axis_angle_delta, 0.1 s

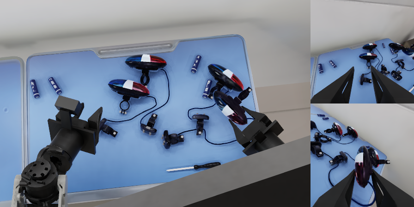R 330 -237 58, 89 26 -38, 39 -86 33, 41. L 432 97 138, 68 -55 -49, -58 -81 11, 43. Camera 150 37 964, 29 -9 -95, -31 -95 0

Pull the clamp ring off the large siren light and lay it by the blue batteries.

right position: 0.0 0.2 0.1; rotation: -0.71 -0.32 0.63 6.7; gripper: 0.0
left position: -0.4 -2.7 0.1; rotation: -0.03 0.31 -0.95 7.8; gripper: 4.3
